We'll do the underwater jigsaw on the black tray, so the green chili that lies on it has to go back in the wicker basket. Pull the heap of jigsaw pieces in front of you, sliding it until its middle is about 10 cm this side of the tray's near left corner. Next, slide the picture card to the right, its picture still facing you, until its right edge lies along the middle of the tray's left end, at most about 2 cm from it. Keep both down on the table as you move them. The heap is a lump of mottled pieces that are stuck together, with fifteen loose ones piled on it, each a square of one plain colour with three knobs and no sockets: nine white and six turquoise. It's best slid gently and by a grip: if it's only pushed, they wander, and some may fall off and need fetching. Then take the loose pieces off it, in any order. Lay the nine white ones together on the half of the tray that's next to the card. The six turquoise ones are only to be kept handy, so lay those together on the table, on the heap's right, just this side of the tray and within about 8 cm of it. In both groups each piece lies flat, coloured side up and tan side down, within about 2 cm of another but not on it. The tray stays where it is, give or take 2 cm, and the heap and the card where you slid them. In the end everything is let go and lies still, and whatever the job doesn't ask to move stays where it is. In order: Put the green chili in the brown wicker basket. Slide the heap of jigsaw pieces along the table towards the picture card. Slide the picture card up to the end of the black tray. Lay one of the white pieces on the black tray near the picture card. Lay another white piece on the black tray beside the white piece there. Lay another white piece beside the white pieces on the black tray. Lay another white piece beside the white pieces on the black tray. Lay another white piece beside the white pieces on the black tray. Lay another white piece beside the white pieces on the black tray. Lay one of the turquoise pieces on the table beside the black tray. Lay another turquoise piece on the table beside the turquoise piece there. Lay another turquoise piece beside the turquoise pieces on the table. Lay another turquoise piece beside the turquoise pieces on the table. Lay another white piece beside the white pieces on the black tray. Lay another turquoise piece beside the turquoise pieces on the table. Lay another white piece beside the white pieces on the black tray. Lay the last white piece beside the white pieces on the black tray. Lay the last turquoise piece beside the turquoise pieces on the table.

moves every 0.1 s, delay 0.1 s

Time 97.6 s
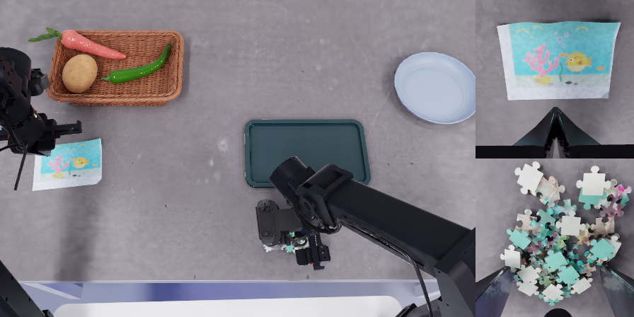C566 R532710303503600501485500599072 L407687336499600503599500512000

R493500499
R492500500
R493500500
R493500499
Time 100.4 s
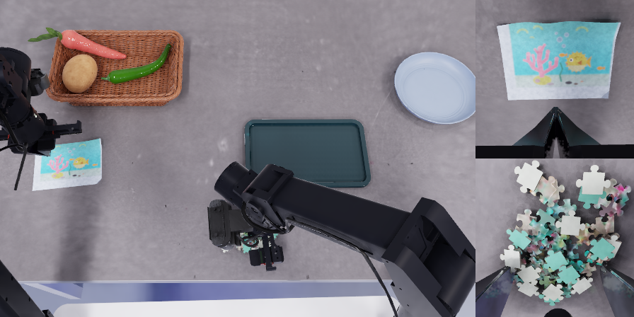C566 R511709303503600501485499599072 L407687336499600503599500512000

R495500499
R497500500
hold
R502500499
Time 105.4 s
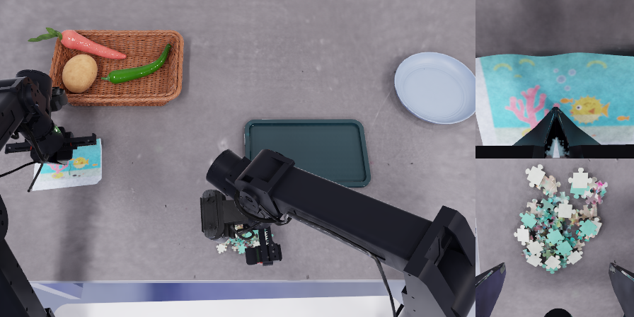C566 R509697303503600500485500599086 L407708341499600503599500512000

L502506500
L502506500
L501506500
L501506500
L501506500
L501506500
L501506500
L504506500
L506506500
L511506500
L516506500
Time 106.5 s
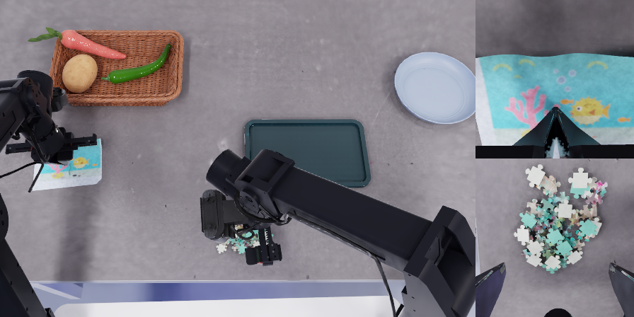C566 R509697303503600500485500599086 L407708341498600503599501513000

L523506500
L527506499499501498500
L531506499499502497500
L533506498499501497500
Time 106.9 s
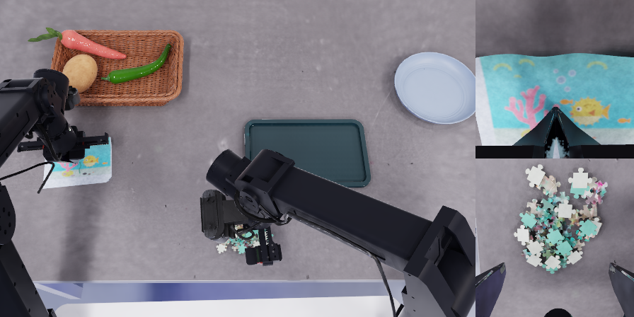C566 R509697303503600500485500599086 L415708342497600504599502511000

L534506498498501497500
L534506498498501497500
L534506498498501497500
L534506498498500497500
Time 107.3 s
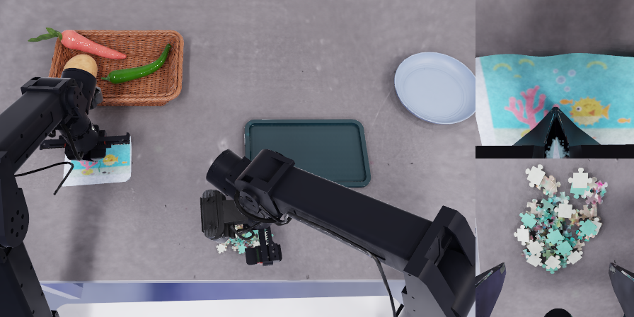C566 R509697303503600500485500599086 L426708343497600505600502509000

L534506498498500497500
L534506498497501498500
L534506498497501498500
L533506497498501498500
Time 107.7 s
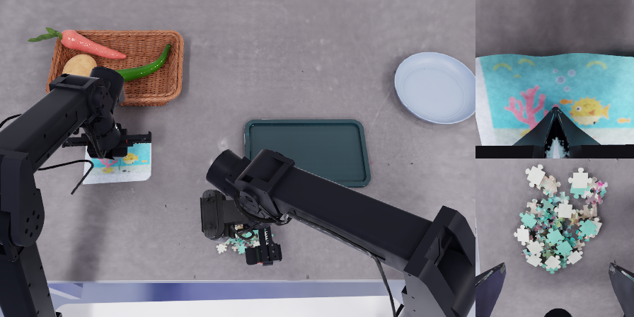C566 R509697303503600500485500599086 L437708344497600505600503507000

L532506497498500498500
L533506498498500498500
L533506498497501498500
L533506498497501498500
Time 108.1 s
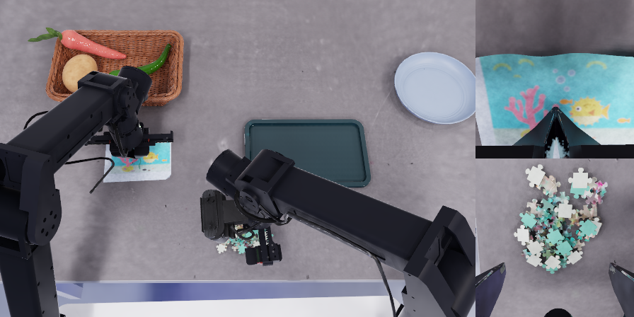C566 R509697303503600500485500599086 L446708345497600505600503506000

L532506497497501498500
L532506497498500498500
L532506497498500498500
L532506497498501498500
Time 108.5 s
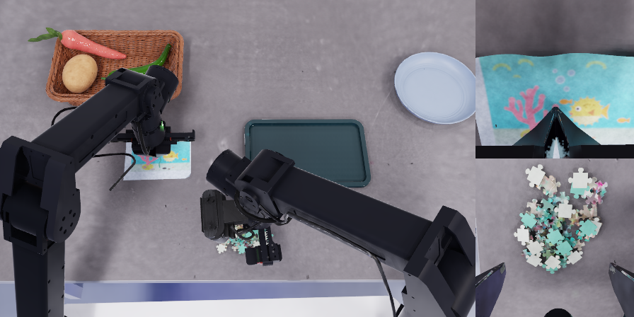C566 R509697303503600500485500599086 L458708346498600505600502504000

L531507497497501499500
L531507498497501499500
L531506497
L529507497
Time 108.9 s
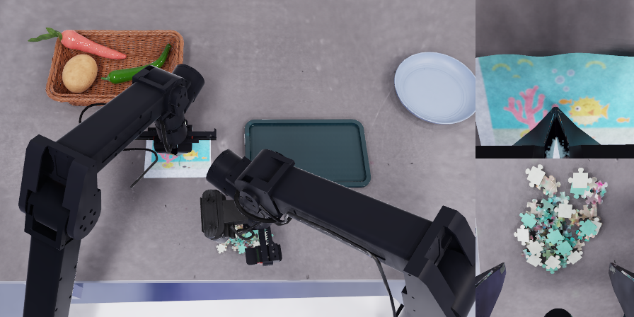C566 R509697303503600500485500599086 L468708347498600505600502502000

L520507496
L516507497498500499500
L515507497
L516507497498501500500
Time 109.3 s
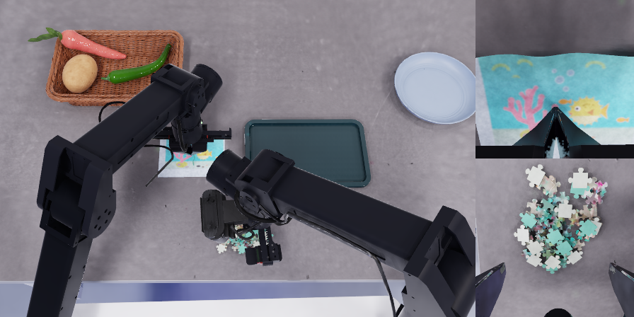C566 R509697303503600500485500599086 L475708347499600505600501502000

L512507497
L509507497
L508507497
L510507497
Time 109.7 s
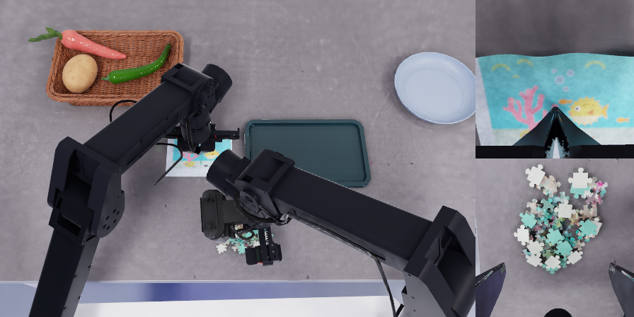C566 R509697303503600500485500599086 L478708347498600505600501501000

L509507497
L508507497
L508507498
L506507498
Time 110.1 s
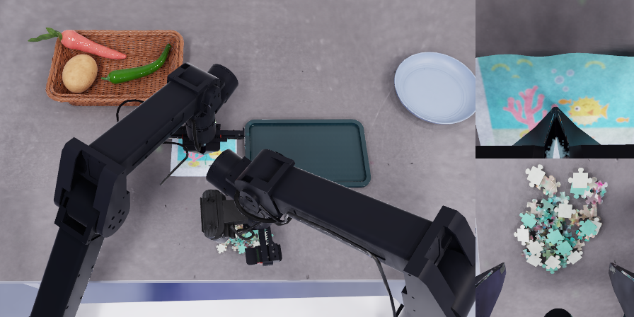C566 R509697303503600500485500599086 L481708348499600505600501501000

L504507497
L502507497
L502507497
L502507497
L502507497
L502507497
L502506497
L502505497
L502503497
L502501497
L502499497
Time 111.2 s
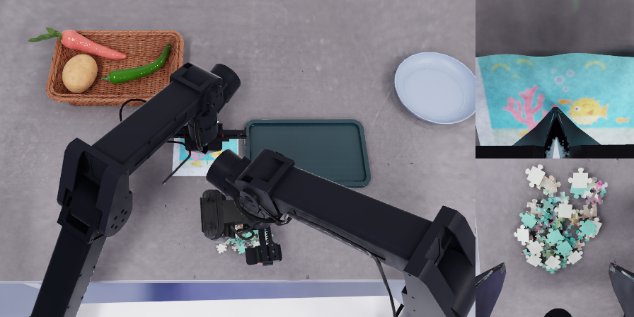C566 R509697303503600500485500599086 L482708348498600504600502501000

L501490496
L500481496
L497465494
L495453491501498500500
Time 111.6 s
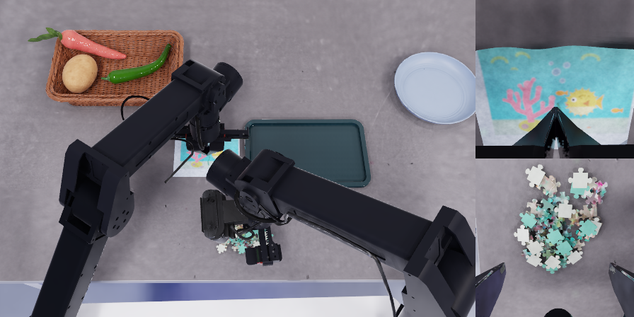C566 R509697303503600500485500599086 L483705346499600502600501500000

L495455490
L495464492
L496481495
L496490498
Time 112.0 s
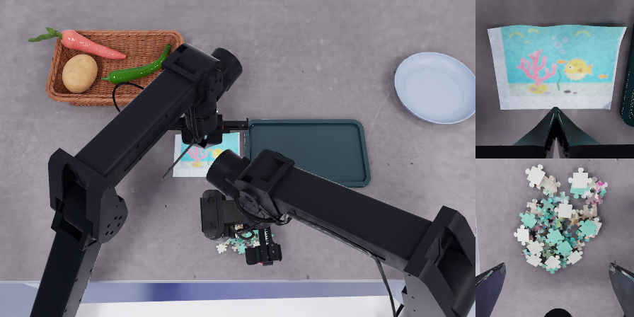C566 R509697303503600500485500599086 L482691343499600502600501502000

L498494500
L498494501
L498494501
L498494501
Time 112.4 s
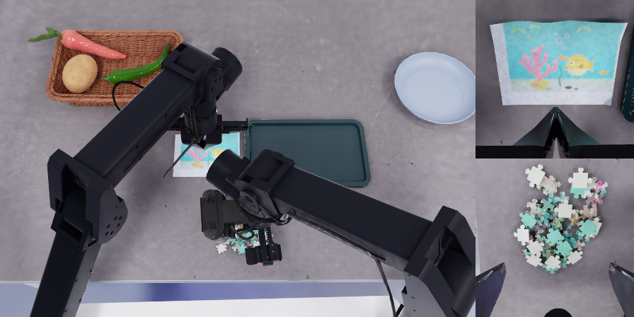C566 R509697303503600500485500599086 L482691343499600502600501502000

L498495502
L498498502
L499499501
hold
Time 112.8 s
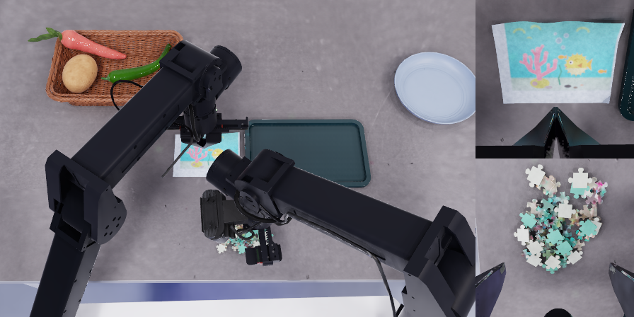C566 R509697303503600500485500599086 L482690343499600503600501502000

hold
L488497498501499500540
L477495495503499500540
L468492494505500500540
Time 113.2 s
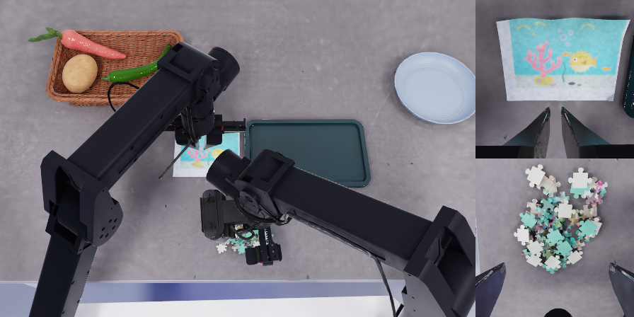C566 R509697303503600500485500599086 L479689341499600503600501503020

L466493495506501500540
L465493494506501500540
L478496497504501500530
L477496497504502499514
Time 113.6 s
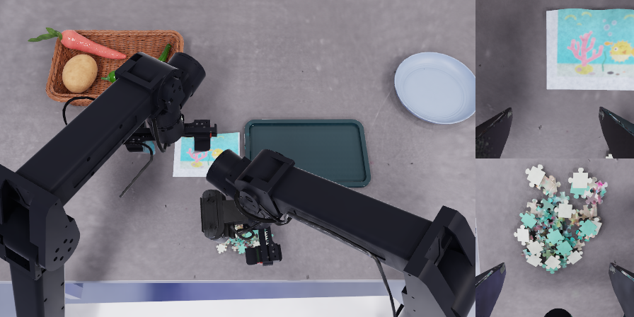C566 R509697303503600500485500599086 L466686337498600509600501504078

L472496493505502499500
L465492492506501499500
L477494497505501500500
L478496497504502500500
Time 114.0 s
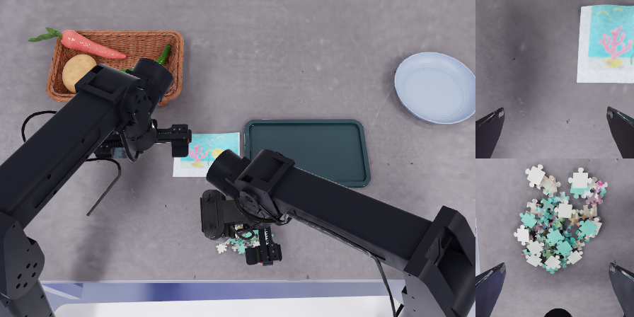C566 R509697303503600500485500599086 L456683334499599515600501504087

L472496493504502500500
L464492492505501500500
L477495496504501500500
L479496496504502500500
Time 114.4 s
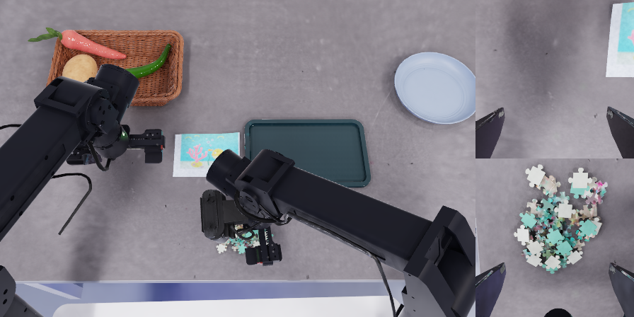C566 R509697303503600500485500599086 L443680330498598520600501505087

L477497495504502499500
L475494495504502499500
L481496496503502499500
L487498496502502499500
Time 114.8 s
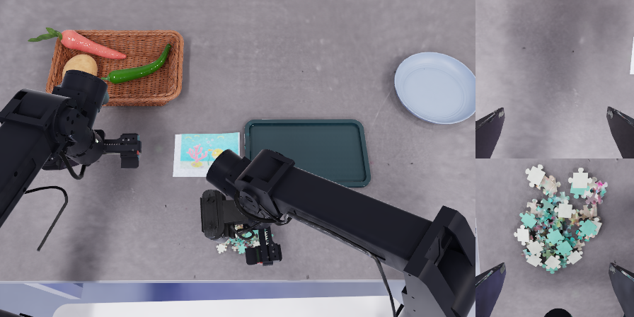C566 R509697303503600500485500599087 L435679327497597525600502504087

L489498497502502499500
L492498498502502498500
L494499499502502498500
L495499499
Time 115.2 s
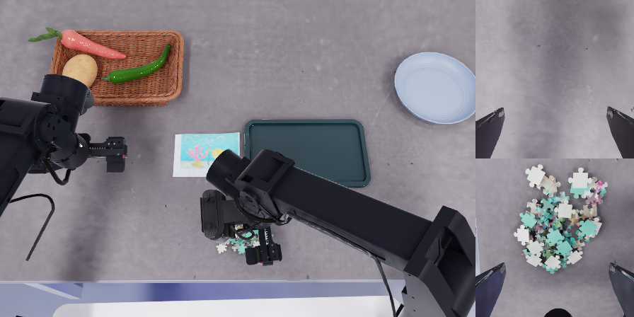C566 R509697303503600500485500599087 L430678326498596526600502504087

L496499499
L495499499502501499500
L495499499
L498499500
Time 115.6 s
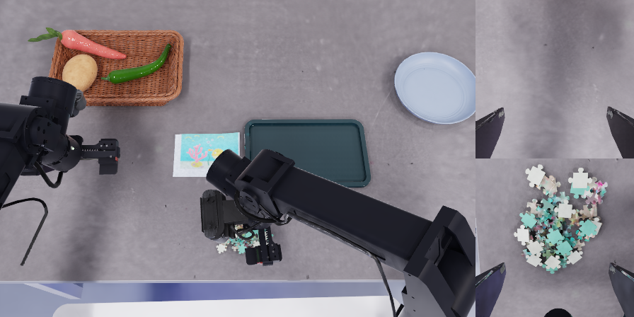C566 R509697303503600500485500599087 L427677325498596528600501504087

hold
L503501501
L503501501
L503501501
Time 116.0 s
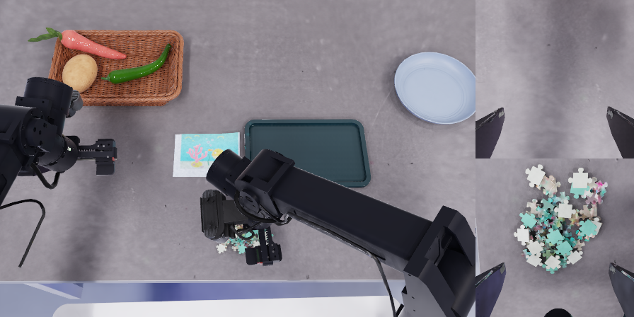C566 R509697303503600500485500599087 L427677325498596528600501504087

L502501501
hold
hold
hold
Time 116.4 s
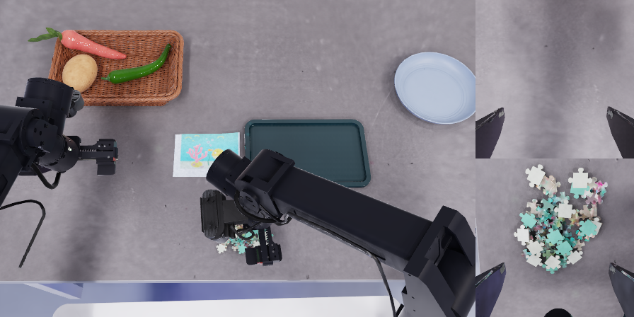C566 R509697303503600500485500599087 L428677325499596528600500503087

hold
R496502498501504499460
R491503496502507498460
R483507494504513497460
R478509492505517496464
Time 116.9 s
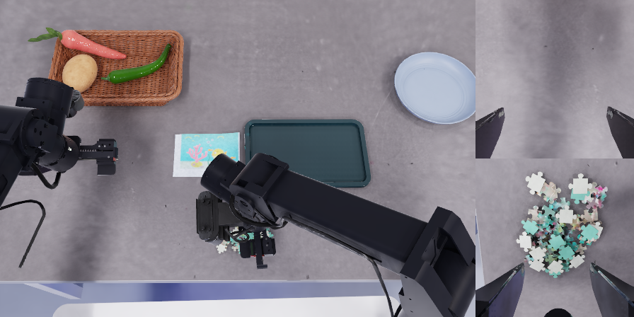C566 R507698301505600502490498600049 L428677325499596529600500503087

R476510492506520495477
R478510493506520495490
R487507496504515497500
R491506496503512497500
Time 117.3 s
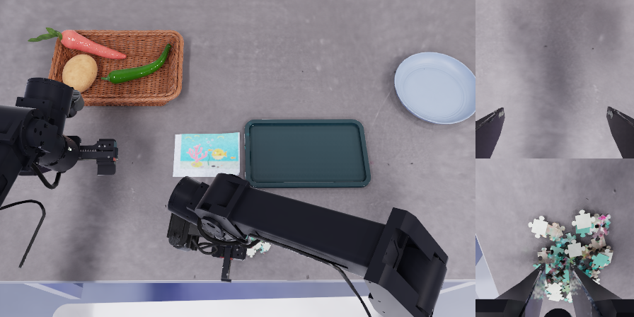C566 R497702297511599508512491599019 L428677325499596529600500503087

R491505497503511497500
R491506497504510497500
R493505496503508497500
R495504498503507497500
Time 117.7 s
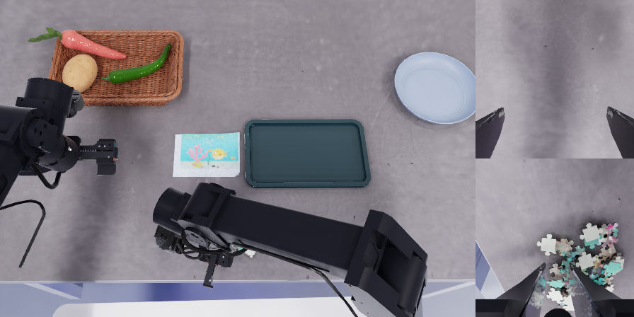C566 R493703295513599509522488597019 L428677325499596529600500503087

R495504499502507498500
R495504499502506498500
R495504499502506498500
R496504498502505497500
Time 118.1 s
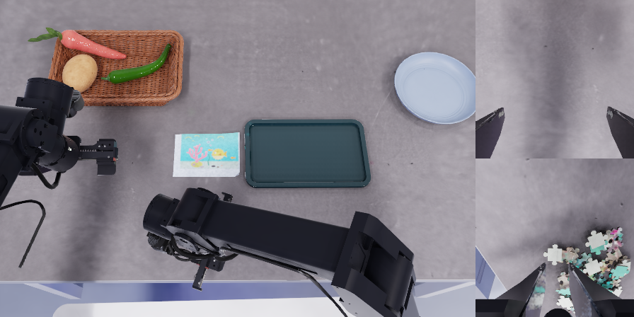C566 R490704294516598510530485594019 L428677325499596529600500503087

R499503499501503498500
R501502500
R501502501
R501502501
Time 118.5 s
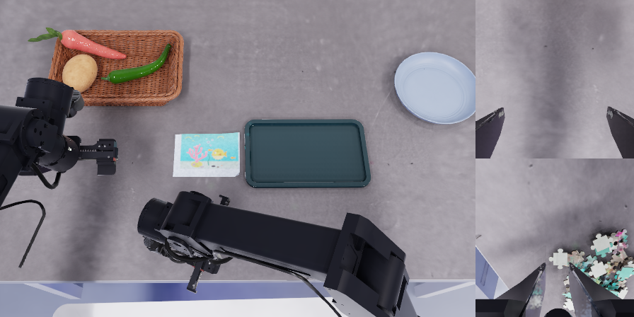C566 R490704294517598511532484593019 L428677325499596529600500503087

R502502501
R501501501
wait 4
R502504500
R503507500
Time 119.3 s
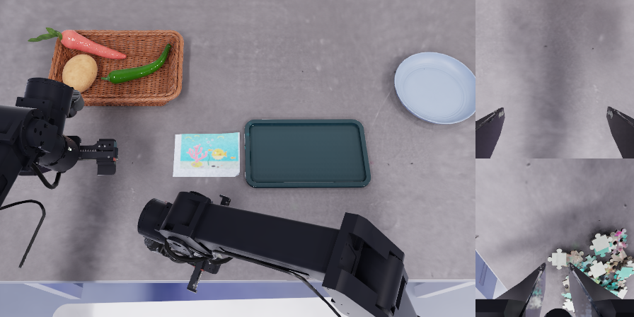C566 R490705294518598511532484593019 L428677325499596529600500503087

R503508500501500499500
R502507501
R502507501
R501506501
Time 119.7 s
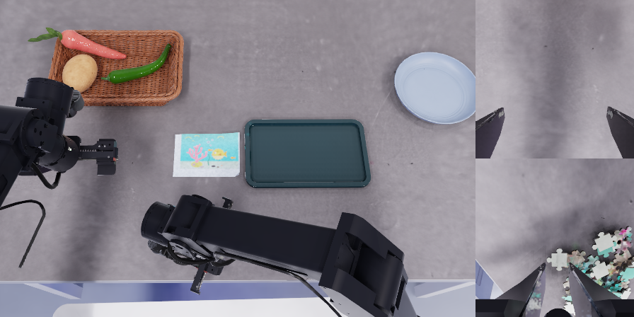C566 R492708294519597512532483593019 L428677325499596529600500503087

R500506501
R500505501
R500503501
hold
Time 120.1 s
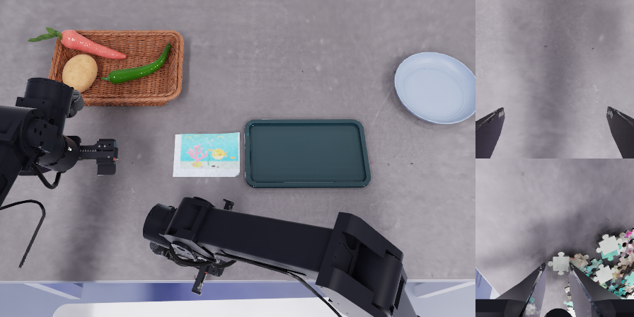C566 R492709294519597512532483593019 L428677325499596529600500503087

hold
hold
hold
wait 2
R500502500
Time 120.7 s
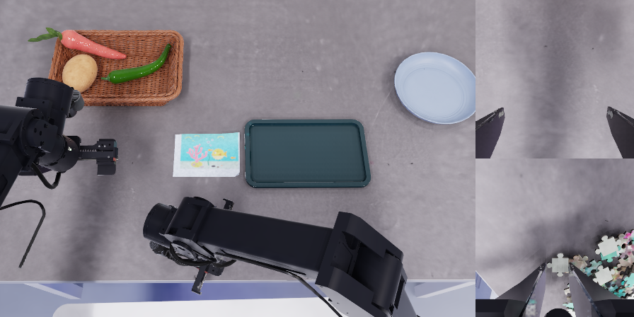C566 R492709294519597512532483593019 L428677325499596529600500503087

R500502500
hold
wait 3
R500501500500500500495
R500501500500500500495
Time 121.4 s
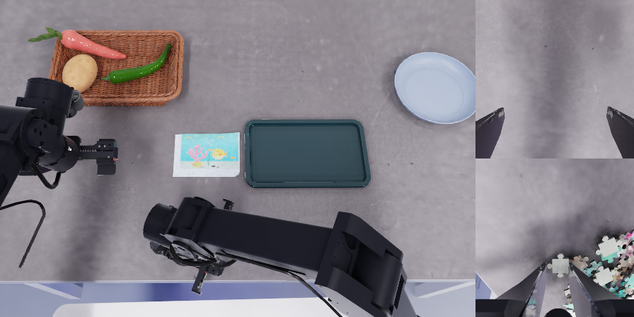C566 R492709294519598512532483593017 L428677325499596529600500503087

R500501500500500500495
hold
hold
hold
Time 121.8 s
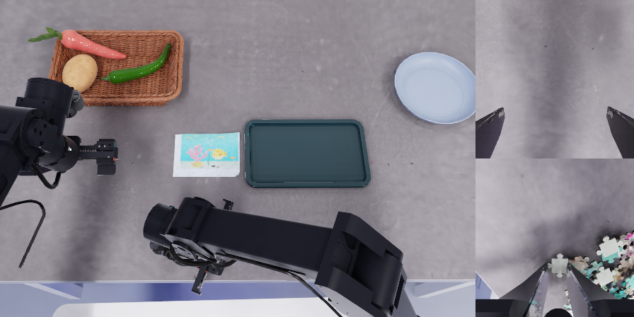C566 R492709294519598512532483593016 L428677325499596529600500503087

R500498500500500500509
R499495500
R500495499
R499495499
R500496499
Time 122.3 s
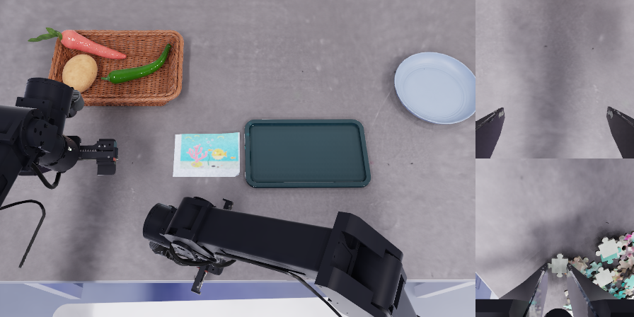C566 R492709294519597512532483593016 L428677325499596529600500503087

R500496499
R500496499
R500496499
R499496500
R499497500
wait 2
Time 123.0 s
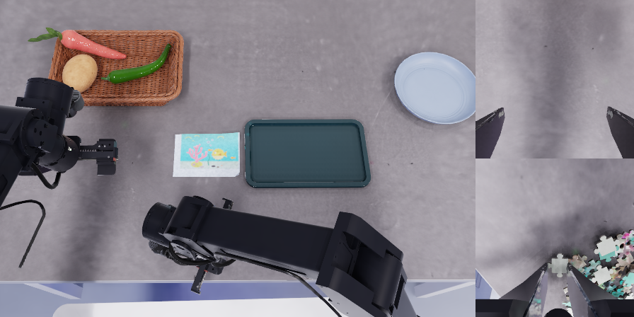C566 R491708294519598512532483593016 L428677325499596529600500503087

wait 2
R499496499
R499492499
R504490508499504502500
R509491517499507503500
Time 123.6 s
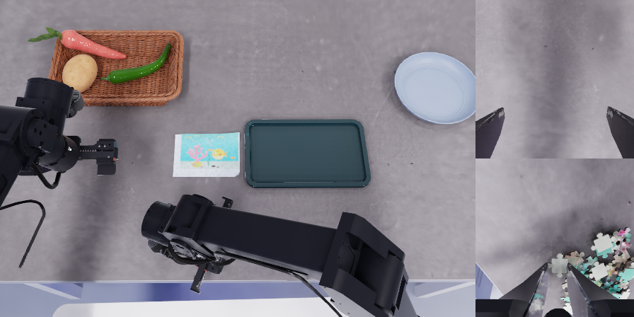C566 R491706294518598511533483593016 L428677325499596529600500503087

R515494527499511503500
R517497531498512504500
R517499532498512504500
R516500532498512505500
